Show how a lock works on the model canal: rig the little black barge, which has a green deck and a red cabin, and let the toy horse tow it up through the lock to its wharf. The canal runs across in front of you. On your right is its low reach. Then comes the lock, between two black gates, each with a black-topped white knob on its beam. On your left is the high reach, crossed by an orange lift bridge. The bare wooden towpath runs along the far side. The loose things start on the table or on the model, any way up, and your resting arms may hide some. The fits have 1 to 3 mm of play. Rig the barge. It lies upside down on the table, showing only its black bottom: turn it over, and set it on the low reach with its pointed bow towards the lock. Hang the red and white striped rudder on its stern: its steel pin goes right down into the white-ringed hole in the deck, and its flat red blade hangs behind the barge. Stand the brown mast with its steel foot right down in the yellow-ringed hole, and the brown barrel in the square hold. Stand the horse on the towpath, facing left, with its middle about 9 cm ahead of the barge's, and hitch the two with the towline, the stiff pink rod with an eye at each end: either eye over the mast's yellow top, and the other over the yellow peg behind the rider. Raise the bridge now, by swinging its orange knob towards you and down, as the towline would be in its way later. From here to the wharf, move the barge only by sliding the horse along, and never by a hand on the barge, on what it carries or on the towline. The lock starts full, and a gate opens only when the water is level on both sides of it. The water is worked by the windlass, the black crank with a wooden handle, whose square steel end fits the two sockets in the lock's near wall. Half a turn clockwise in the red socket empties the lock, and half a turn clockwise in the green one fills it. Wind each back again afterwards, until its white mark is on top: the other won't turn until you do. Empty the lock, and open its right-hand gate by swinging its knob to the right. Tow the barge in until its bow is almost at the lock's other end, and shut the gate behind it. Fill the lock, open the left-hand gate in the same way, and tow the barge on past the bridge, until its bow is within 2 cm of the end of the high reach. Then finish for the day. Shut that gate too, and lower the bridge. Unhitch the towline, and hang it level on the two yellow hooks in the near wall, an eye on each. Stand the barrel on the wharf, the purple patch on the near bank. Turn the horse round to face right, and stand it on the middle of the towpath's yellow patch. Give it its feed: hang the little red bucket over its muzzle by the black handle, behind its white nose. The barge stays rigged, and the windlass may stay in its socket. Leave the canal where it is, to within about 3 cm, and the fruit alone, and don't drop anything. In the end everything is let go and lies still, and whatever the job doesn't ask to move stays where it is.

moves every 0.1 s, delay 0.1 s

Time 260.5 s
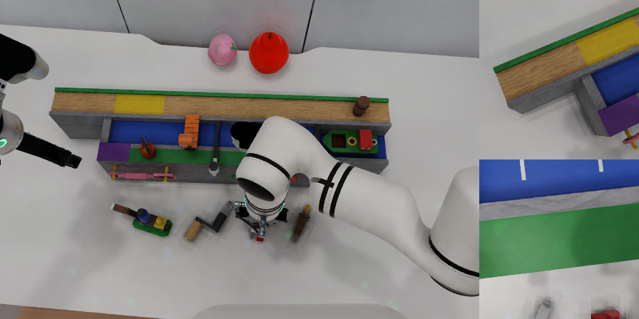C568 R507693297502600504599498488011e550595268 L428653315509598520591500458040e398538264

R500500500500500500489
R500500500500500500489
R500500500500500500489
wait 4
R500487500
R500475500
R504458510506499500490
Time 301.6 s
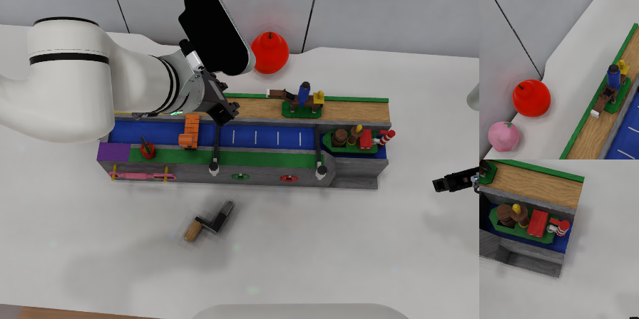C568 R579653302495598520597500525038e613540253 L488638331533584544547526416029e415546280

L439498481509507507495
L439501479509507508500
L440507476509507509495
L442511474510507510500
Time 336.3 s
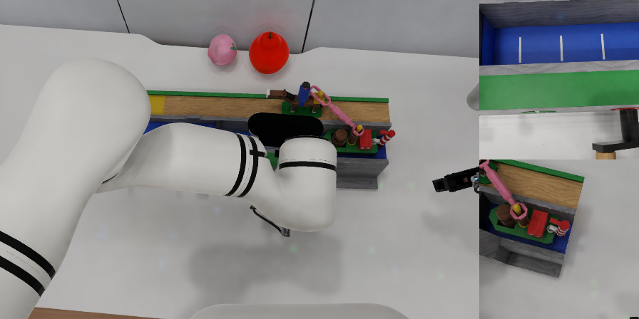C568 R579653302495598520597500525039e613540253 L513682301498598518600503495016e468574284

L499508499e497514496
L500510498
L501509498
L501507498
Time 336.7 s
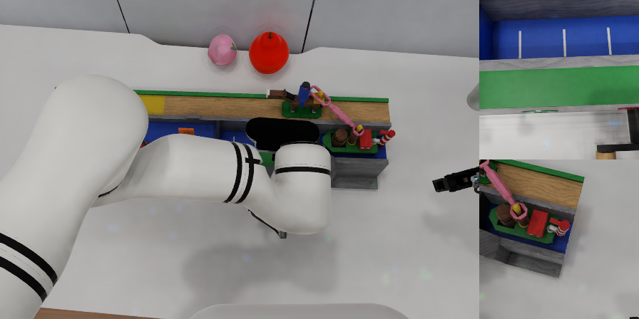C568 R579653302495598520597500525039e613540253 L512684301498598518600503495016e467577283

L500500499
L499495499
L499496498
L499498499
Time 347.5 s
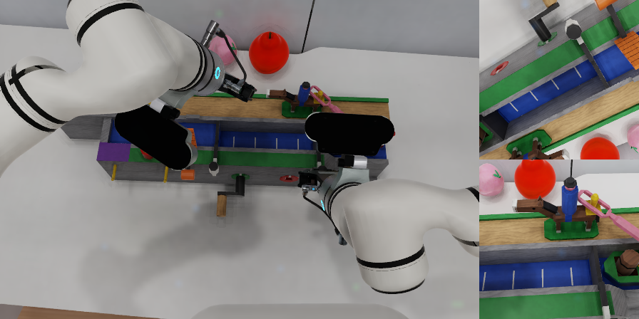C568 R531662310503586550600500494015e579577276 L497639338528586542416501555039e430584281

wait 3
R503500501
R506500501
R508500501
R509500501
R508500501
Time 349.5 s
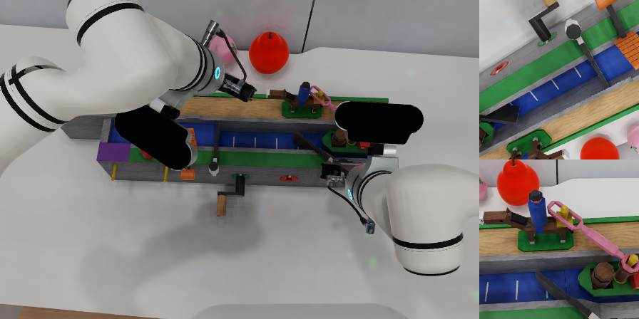C568 R541662314503586550600499494015e588576273 L497639338528586542416501555039e430584281

R504500506e506502497
R504500507e506502497
R503500506
R502500506
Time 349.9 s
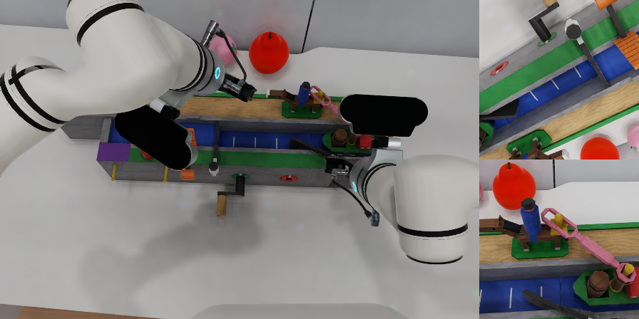C568 R542662316504586550600499494015e590576272 L497639338528586542416501555039e430584281

R502500506
R502500507
R502500507
R501500505
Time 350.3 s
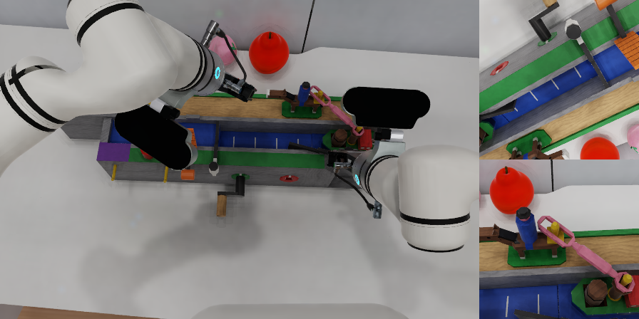C568 R543662319503586550600499494015e591575272 L497639338528586542416501555039e430584281

R500500505
R500500506
R500500505
R500500502
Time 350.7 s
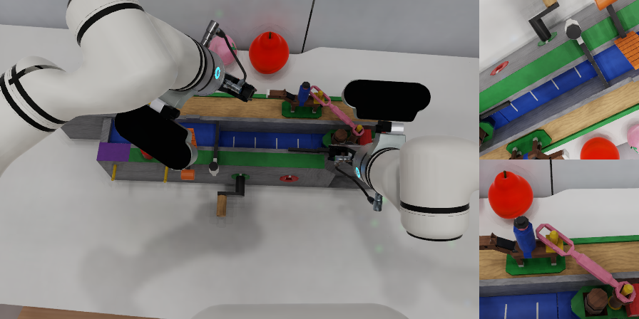C568 R544662321503586550600499494015e591575272 L497639338528586542416501555039e431584282

hold
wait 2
L520500500500500500494
L540500499500500500494
L553499496500501500487
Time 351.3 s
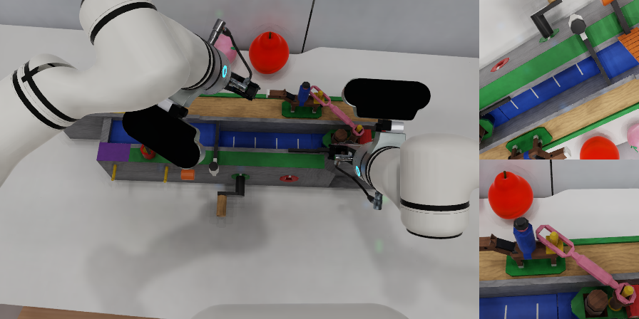C568 R544662321503586550600499494015e591575272 L504639339527587542415500553035e436583283

L552499496500501500490
L543504499501502500494
L535509501
L523515504e518497500
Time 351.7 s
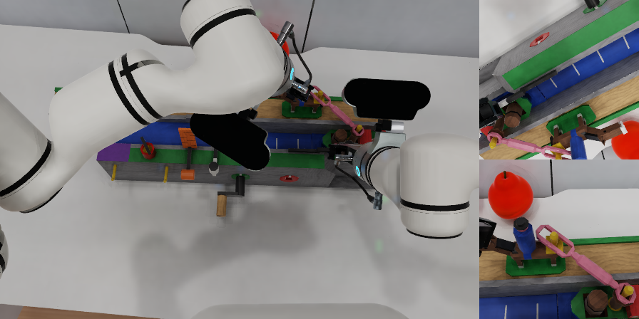C568 R544662321503586550600499494015e591575272 L520641339527586543416499554025e450582285

L517518506e513498500
L510517508
L508516506
L507516506
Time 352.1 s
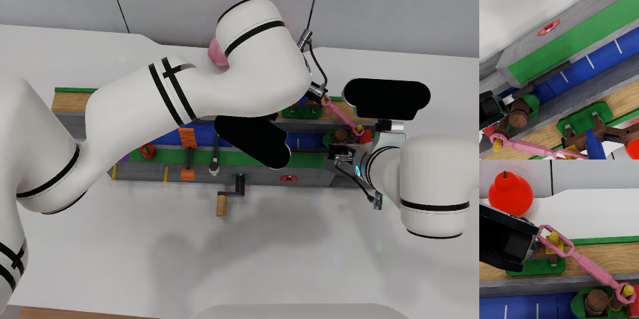C568 R544662321503586550600499494015e591575272 L525648342527586543416499554025e455582284

L507515506
L505509502
L503503499
hold
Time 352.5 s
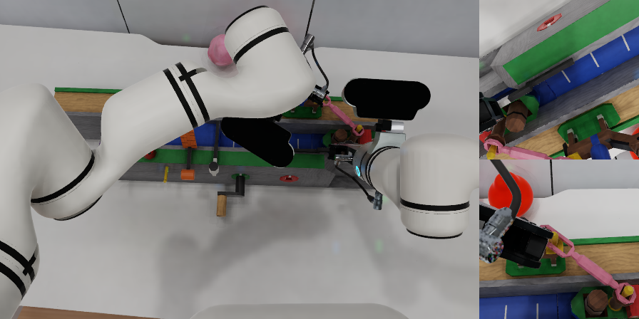C568 R544662321503586550600499494015e591575272 L526652344527586543416500554025e457582284

hold
L501500499499500499483
L501500499499500500483
L500501500500500500490
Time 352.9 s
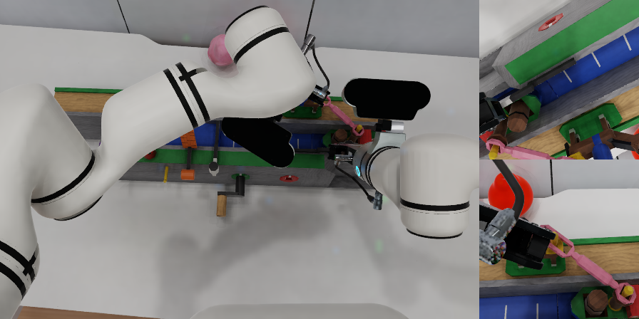C568 R544662321503586550600499494015e591575272 L526652344527586542416500554018e457582284

L500500500500500500491
L500500500500500500491
L494501500
L488501500
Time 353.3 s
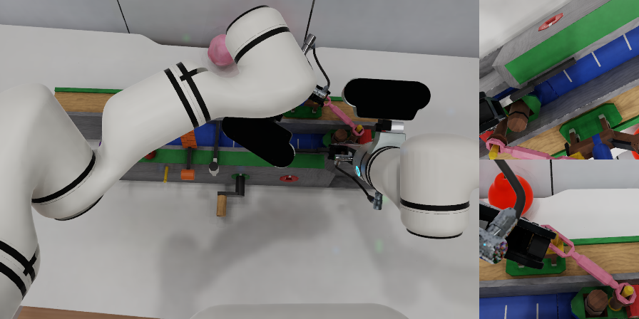C568 R544662321503586550600499494015e591575272 L526652343528586542416500555018e456583284

L483501501
L482501502
L481501501
L480501501
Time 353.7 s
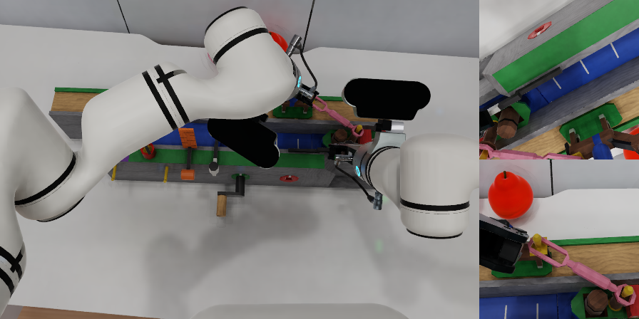C568 R544662321503586550600499494015e591575272 L521652343528586542416500555018e451584284

L479501502
L477501502
L475501502
L473501502e477497500
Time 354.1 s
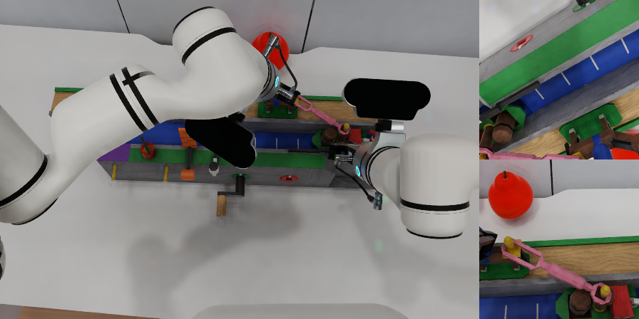C568 R544662321503586550600499494015e591575272 L513652343528586542417500555018e444585283

L473501503e476496499
L471501504
L472502503
L473502502
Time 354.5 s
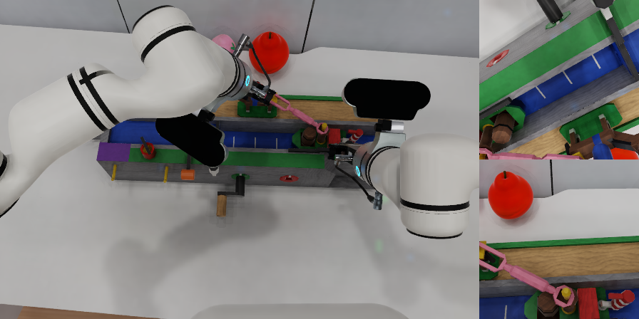C568 R544662321503586550600499494015e591575272 L504652344528586542417500555018e436585282

L472501502
L471502502
L471502502
L472502502
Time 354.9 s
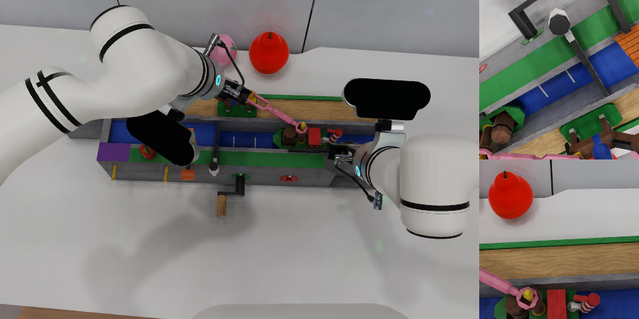C568 R544662321503586550600499494015e591575272 L495652345529586542417500556018e428585280

L471502502
L471502502
L472502501
L475502501
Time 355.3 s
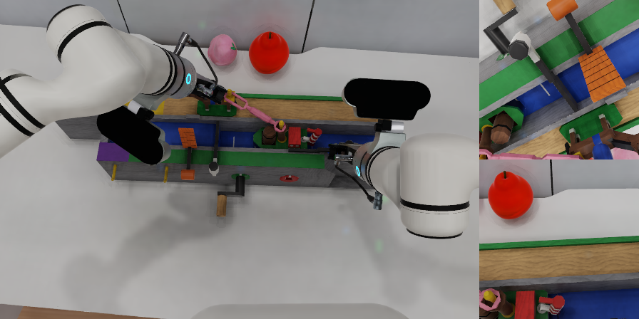C568 R544662321503586550600499494015e591575272 L486652345528586542417500555018e421584278

L483502501e489494497
L485502501e490493498
L483501501
L483502501
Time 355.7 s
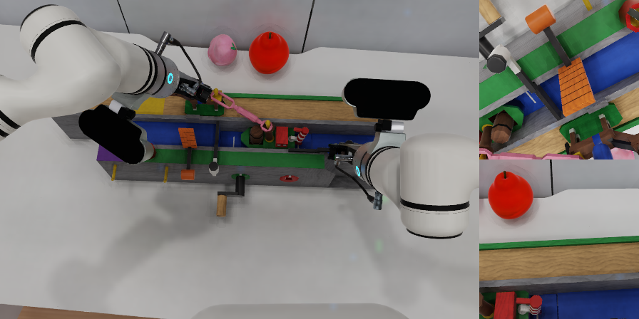C568 R544662321503586550600499494015e591575272 L480652346528586542417500555018e417583276

L486502500
L488502500
L487502500
L490502500
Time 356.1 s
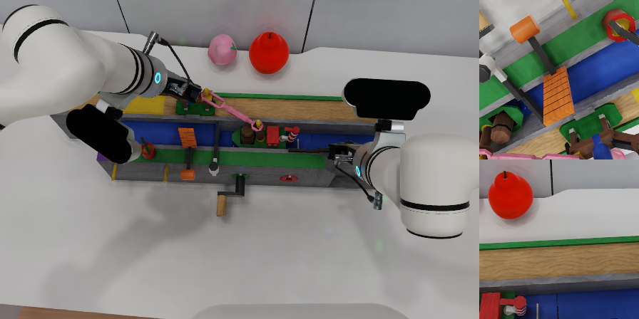C568 R544662321503586550600499494015e591575272 L477652346529586542417500555018e415582275

L490502500
L489502500
L490502500
L493502500
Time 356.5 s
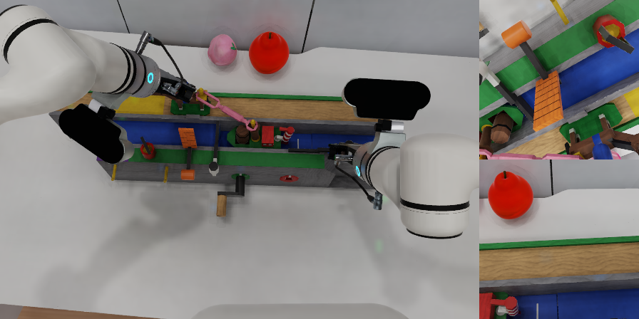C568 R544662321503586550600499494015e591575272 L475652346528586542417500555018e414582275

L494502500
L495502500
L496502500
L496502500
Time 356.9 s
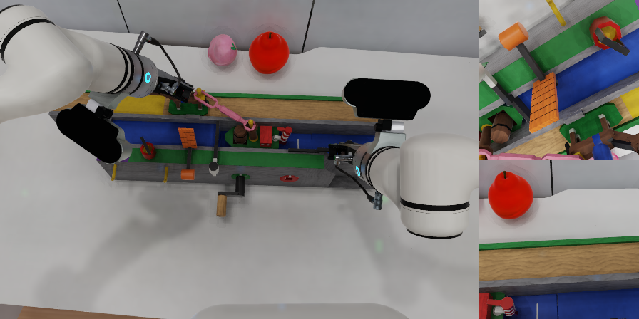C568 R544662321503586550600499494015e591575272 L475652346528586543416500555018e413582274

L497501500
L497501500
L497502500
L497502499
L497501499
R498500493 L497501499
R496500486 L497502500
R493500482 L498501500
R491500483 L498501499
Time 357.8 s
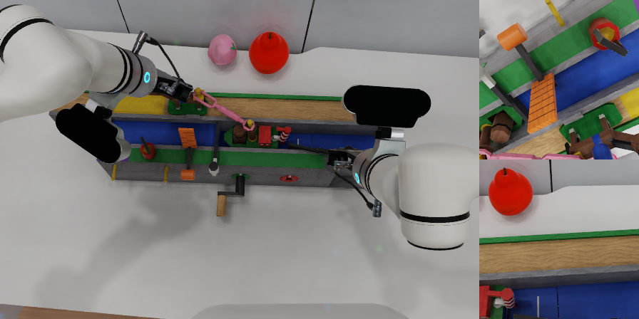C568 R543662317504586550600500493015e590576272 L474652346528586543416500555018e413582274

R488500485 L498501499
R485500486 L498501500
R484500489 L498501500
R485500493 L498501499
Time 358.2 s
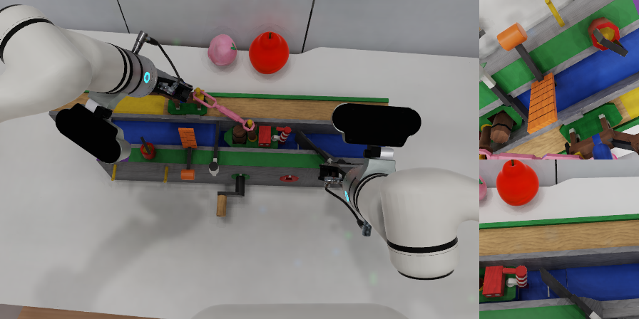C568 R538662312504586550600500493015e586578273 L474652346528586543416500555018e413582274

R488500495 L498501499
R490500497 L498501500
R492500499 L499501500
R493500499 L498501499
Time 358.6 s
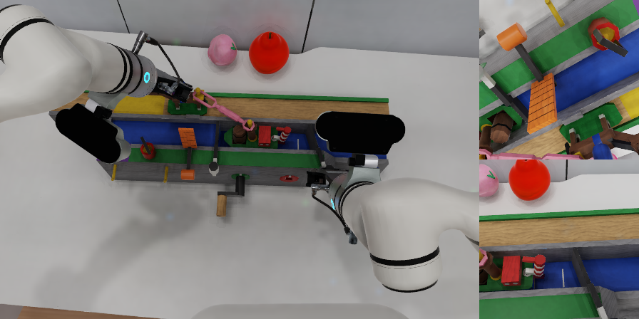C568 R533662310503586550600500495015e582579274 L474652346528586543416500555018e413582274

R494500500 L498501499
R494500500 L499501500
R495500500 L499501500
R497500500 L498501499
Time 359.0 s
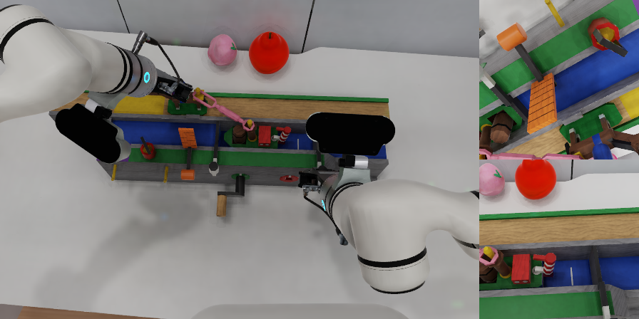C568 R531662310503586550600500494015e580580275 L474652346528586543416500555018e413582274

L498501499
L499501500
hold
L498501499
L498501499
L499501500
hold
R498500500500500501515 L498501499
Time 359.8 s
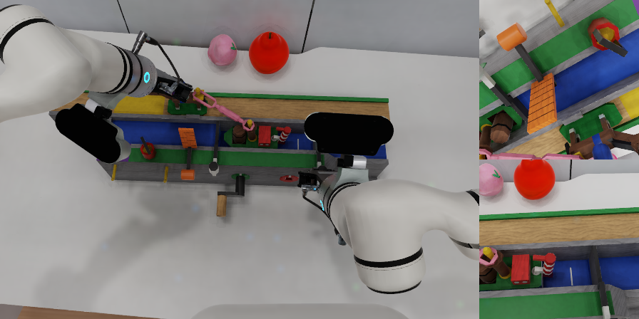C568 R531662310504586550600499494015e579580275 L474652346528586543416500555018e413582274

R498500500500500501515 L499501499
R499500500500500500511 L499501500
L499501500
L499501499
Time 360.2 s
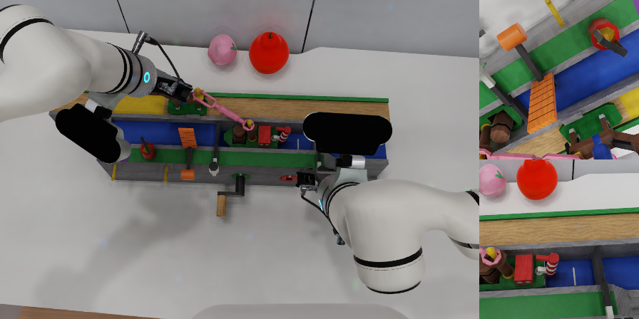C568 R530662310503586550600500494028e579580275 L474652346528586543416500555018e413582274

L499501499
L499501500
L499501500
L499501499
L499501499
L499501500
L499501500
L499501499
L499501499
L499501500
R500491495 L499501500
R499483490 L499501499
R498478489 L499501499
R499478489 L499501500
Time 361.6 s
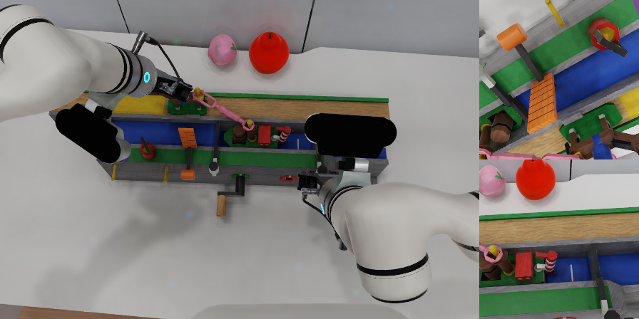C568 R531657306504587550600500494028e577579276 L474652346528586543416500555018e413582274

R483493481497499503500 L499501500
R467508472493498505500 L499501499
R454518470489498506500 L499501499
R448521474488498507500 L499501500
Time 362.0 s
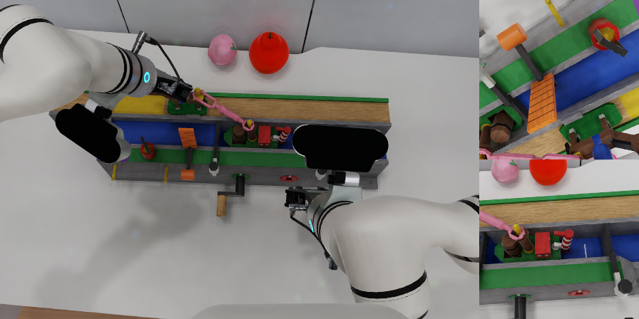C568 R520658297498591542600504494028e572580276 L474652346528586543416500555018e413582274

R445522487488498508500 L499501500
R444523498487499508500 L499501499
R452522512489500507500 L499501499
R460522517490500505500 L499501500
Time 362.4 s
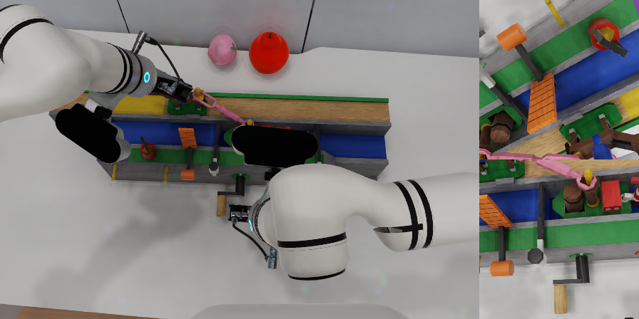C568 R498668295487596525599514497028e561584275 L474652346528586543416500555018e413582274

R475524517494502503500 L499501500
R484525513497502502500 L499501499
R491525507 L499501499
R494524505 L499501500
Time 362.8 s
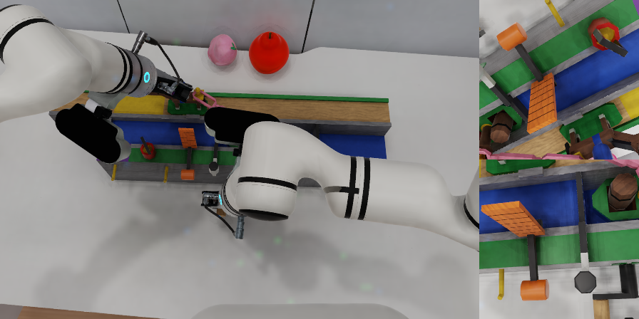C568 R490677301484597519598517494028e554587273 L474652346528586543416500555018e413582274

R496522503 L499501500
R497520502e492502497 L499501499
R498512501e496498500 L499501499
R499503502
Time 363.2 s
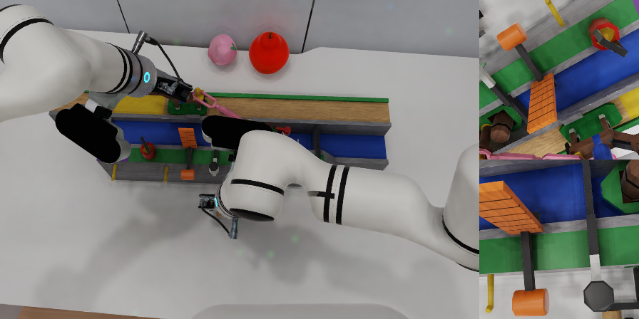C568 R489685302485597519598517494028e551589272 L474652346528586543416500555018e413582274

hold
L499501499
L499501500
L499501500
L499501499
L499501499
R500500500500500500479
R500500500500500500479
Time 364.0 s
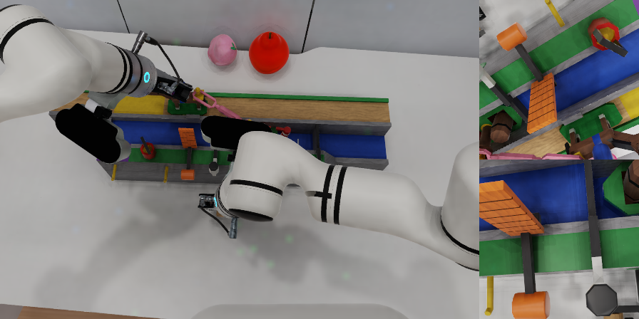C568 R489685302484597519598517494020e550589272 L474652346528586543416500555018e413582274

R500500500500500500488
R500500500500500500491 L499501499
R500500500500500500491 L499501500
R500500500500500500491 L499501500
R502491500 L499501499
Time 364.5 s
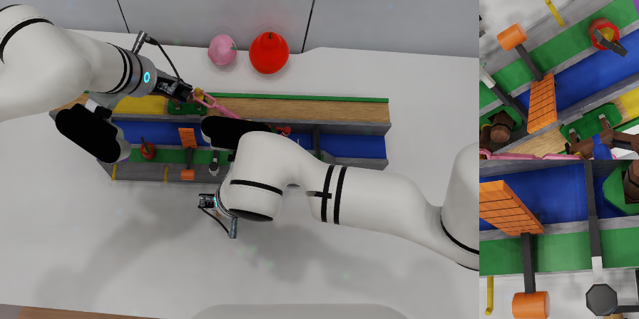C568 R489685302484597519598517494017e551588272 L474652346528586543416500555018e413582274

R505483500 L499501499
R510481501
R514483501
R519488501
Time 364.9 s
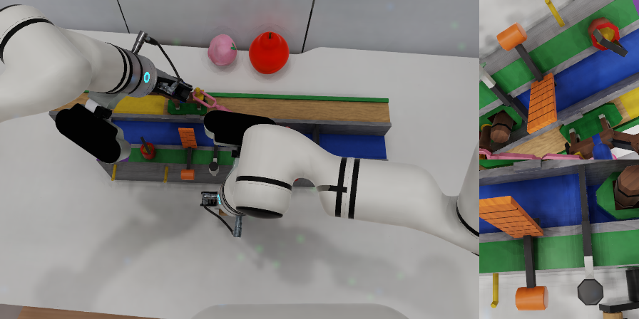C568 R491678302484597519598517495017e555586274 L474652346528586543416500555018e413582274

R522492501e523491506
R524499500e522494504
R525505501
R524511500
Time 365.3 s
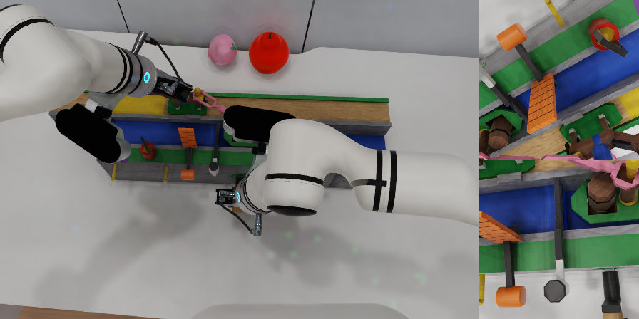C568 R497676301482596519598520495017e562584275 L474652346528586543416500555018e413582274

R523515501
R519513502
R510510502
R506509502
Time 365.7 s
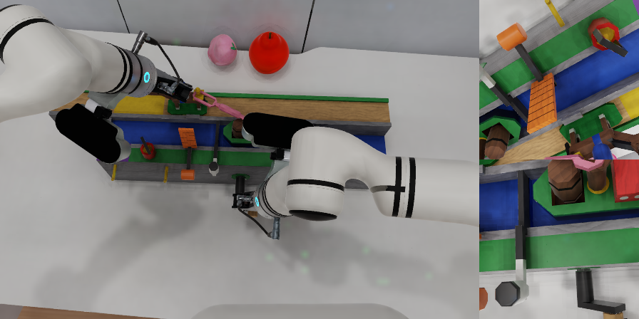C568 R503681301484597518598517495016e566586275 L474652346528586543416500555018e413582274

R505508502
R504506502
R503506502
R502507502
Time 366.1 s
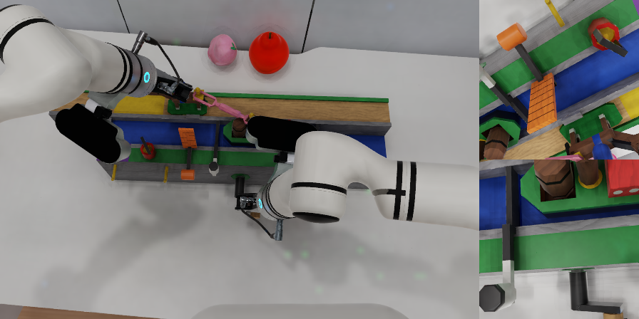C568 R504684301484597518598517494016e567587274 L474652346528586543416500555018e413582274

R502508502
R502506502
R501503502
R501502502
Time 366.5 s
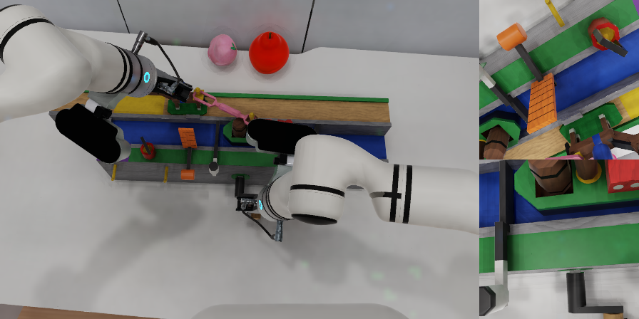C568 R504685301484597518598517494016e566588274 L474652346528586543416500555018e413582274

R501502502
R501501502
R501501502
R501501502
R501501502
R501501502
R500492502
R499483502
R494480502
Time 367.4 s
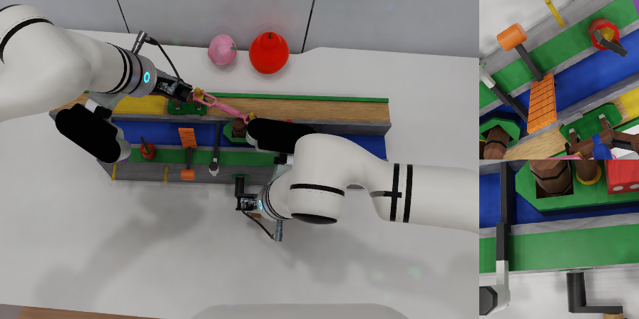C568 R504683301484597518598517494016e566587274 L474652346528586543416500555018e413582274

R489481503
R484486503
R481490503
R479497503
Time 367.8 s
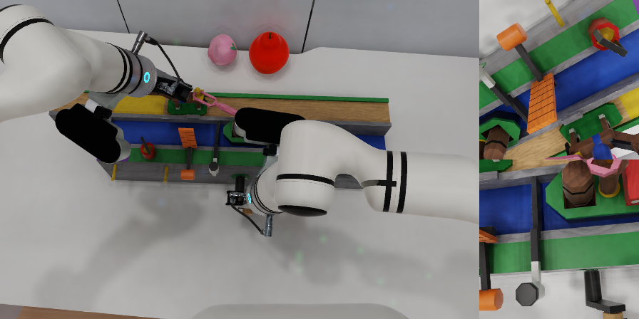C568 R499677301485597518598516494016e561584275 L474652346528586543416500555018e413582274

R477502502
R481509502
R486512501
R491509501
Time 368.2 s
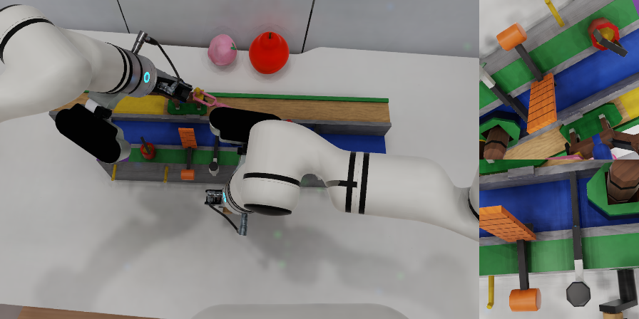C568 R491680302484597519598517494016e554585275 L474652346528586543416500555018e413582274

R495509501
R497509500
R498508500e496497500
R499506500e497495502
